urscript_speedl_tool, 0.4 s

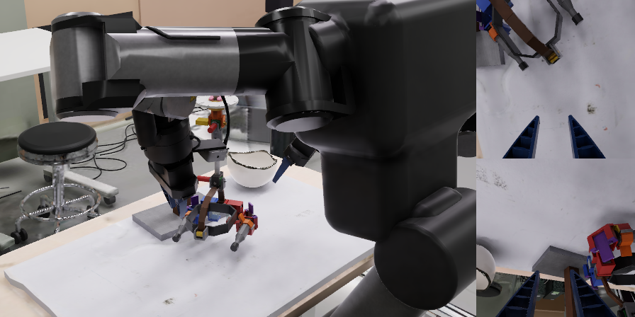R 94 626 1360, -48 85 21, -38 2 -92, 33. L -121 590 1125, 6 94 34, 57 25 -78, 29. Camera 768, 0 40 92, 100 0 0

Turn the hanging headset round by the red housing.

speedl(in_tool([0.015, -0.054, -0.020, 0.00, 0.00, 0.00]), a=5) # right
rq_move(172) # right
speedl(in_tool([0.032, -0.008, 0.011, 0.01, -0.07, 0.17]), a=5) # left
rq_move(184) # left
